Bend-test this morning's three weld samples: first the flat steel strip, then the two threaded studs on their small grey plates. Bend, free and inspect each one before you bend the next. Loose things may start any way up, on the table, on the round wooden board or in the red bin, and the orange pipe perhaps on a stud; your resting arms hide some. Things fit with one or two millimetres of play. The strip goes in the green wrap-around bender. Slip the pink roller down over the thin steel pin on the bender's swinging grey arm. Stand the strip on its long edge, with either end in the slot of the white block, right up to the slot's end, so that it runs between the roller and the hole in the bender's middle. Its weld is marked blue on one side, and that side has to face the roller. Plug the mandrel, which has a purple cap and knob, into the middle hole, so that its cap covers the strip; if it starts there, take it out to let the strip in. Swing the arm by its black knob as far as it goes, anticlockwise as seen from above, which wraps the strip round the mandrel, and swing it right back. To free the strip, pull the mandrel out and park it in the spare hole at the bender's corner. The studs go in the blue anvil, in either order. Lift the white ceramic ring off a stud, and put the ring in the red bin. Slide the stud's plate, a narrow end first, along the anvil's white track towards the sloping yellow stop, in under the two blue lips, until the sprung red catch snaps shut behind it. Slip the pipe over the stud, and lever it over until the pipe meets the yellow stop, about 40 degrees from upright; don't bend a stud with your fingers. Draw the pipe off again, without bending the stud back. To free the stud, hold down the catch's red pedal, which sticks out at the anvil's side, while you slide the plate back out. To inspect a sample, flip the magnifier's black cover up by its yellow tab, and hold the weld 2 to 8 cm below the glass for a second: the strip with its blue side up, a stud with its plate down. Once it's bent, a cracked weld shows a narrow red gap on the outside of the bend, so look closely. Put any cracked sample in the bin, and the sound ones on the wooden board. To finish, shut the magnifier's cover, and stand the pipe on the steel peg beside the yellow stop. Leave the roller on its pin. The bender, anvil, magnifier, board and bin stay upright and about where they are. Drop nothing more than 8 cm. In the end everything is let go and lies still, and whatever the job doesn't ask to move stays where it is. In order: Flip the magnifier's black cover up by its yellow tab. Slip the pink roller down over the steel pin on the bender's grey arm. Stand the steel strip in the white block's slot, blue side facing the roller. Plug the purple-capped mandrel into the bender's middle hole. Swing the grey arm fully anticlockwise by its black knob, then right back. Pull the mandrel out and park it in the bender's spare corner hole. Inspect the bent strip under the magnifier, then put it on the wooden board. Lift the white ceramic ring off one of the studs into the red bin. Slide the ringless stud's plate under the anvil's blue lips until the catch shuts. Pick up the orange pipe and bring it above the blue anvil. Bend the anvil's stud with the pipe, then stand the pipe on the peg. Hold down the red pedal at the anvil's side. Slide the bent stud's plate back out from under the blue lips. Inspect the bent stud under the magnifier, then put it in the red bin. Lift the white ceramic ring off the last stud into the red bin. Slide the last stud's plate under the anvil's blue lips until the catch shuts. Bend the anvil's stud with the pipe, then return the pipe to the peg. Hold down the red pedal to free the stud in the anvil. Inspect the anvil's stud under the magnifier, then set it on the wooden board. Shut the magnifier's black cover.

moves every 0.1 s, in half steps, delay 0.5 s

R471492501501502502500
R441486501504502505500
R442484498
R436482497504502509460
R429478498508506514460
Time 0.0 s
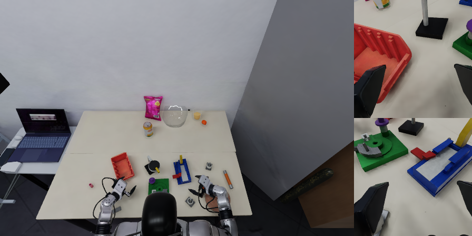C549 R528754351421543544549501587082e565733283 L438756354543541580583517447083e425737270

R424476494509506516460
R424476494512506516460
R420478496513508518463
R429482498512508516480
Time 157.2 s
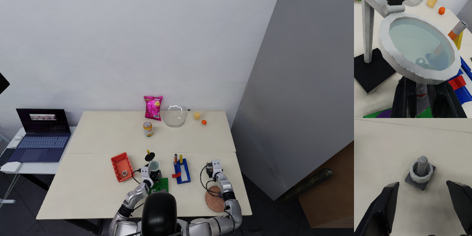C549 R561762379485566574598501520057e569720300 L477750370540532586588460475011e434744294

L484494509
L488492507
L489492505
L489492505
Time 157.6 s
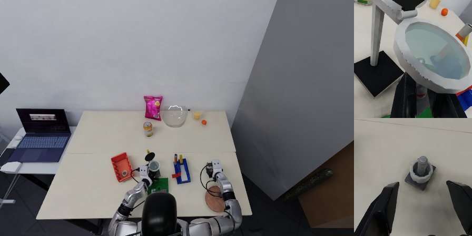C549 R561762379485566574598501520057e569720300 L474751373538532587589461475011e434744295

L489492505
L491492504
L492494503
L496496501
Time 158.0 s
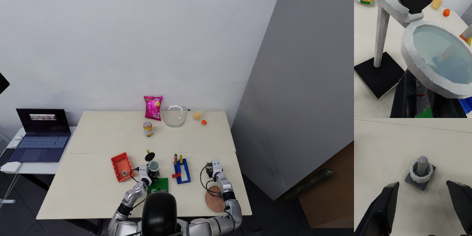C549 R561762379485566574598501520057e569720300 L474751373537532587589461476011e434744295

hold
hold
hold
L500508500
L500516500
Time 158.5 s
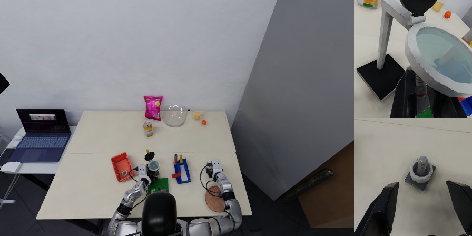C549 R561762379485566574598501520057e569720300 L472750374536531588589461477011e433743295

L502516499
L502514499
L503508498
L505510496
L505510496
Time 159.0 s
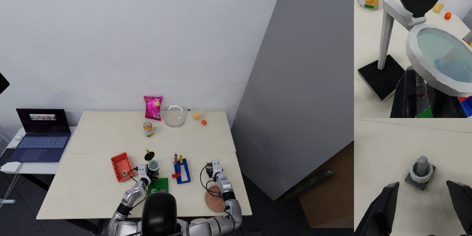C549 R561762379485566574598501520057e569720300 L472750374536531588589461477011e433743295

L505510496
L503508498
L502506499
L502504499
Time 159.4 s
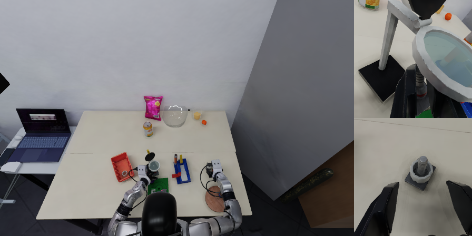C549 R561762379485566574598501520057e569720300 L472750374536530588589461477011e433744294

L500504500
hold
hold
L484498505
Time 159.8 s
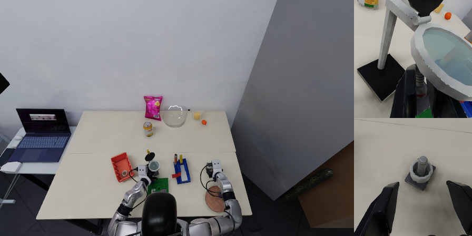C549 R561762379485566574598501520057e569720300 L472751374536530588589461477011e434744294

L467498509
L451498514500498503490
L446496515498498504490
L437484516492496513490
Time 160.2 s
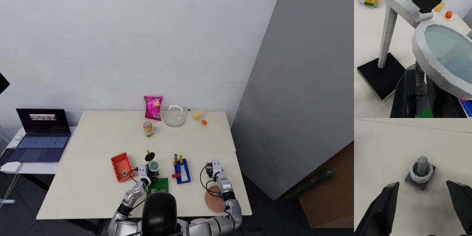C549 R561762379485566574598501520057e569720300 L472752374536531588589461477011e433744294

L431470521490492520490
L439466518490490520490
L425454520488490521490
L409440525486490525490
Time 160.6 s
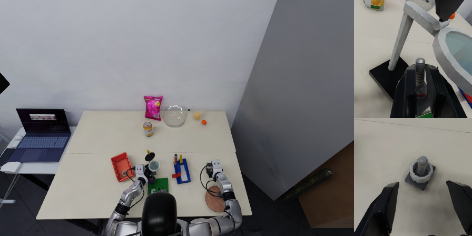C549 R561762379485566574598501520057e569720300 L467752375535532588590463477011e431742295

L404438525488490521490
L418452520489492515490
L424460518491492511490
L446470515495494506490
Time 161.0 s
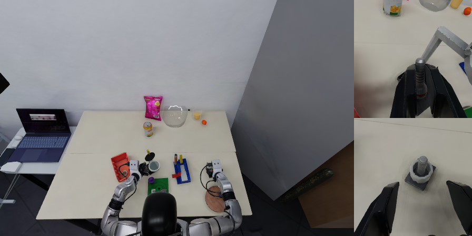C549 R561762379485566574598501520057e569720300 L455747379527541587595475482011e425735299

L442480515495494506490
L431484518494494509490
L430484519497492512490
L436506517497494510490
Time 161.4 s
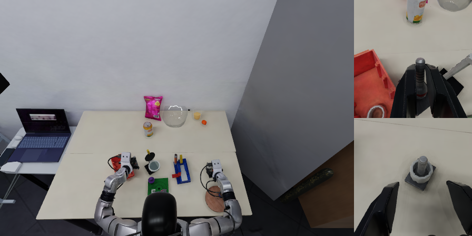C549 R561762379485566574598501520057e569720300 L440737384516550585599489488011e420725305

L439522518498496507490
L437532519500494507490
L446538517502494506490
L459542512505496504490
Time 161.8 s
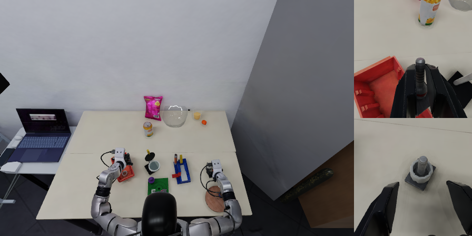C549 R561762379485566574598501520057e569720300 L432735386513553584599492490011e419719307

L473542507
L482522506
L486512508504496502490
L488514507
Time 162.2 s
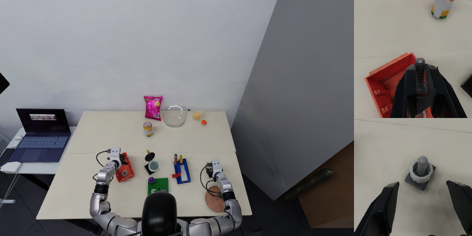C549 R561762379485566574598501520057e569720300 L423741388510556582599495491011e418718308

L488518504
L487506502
L488502504
L491502504
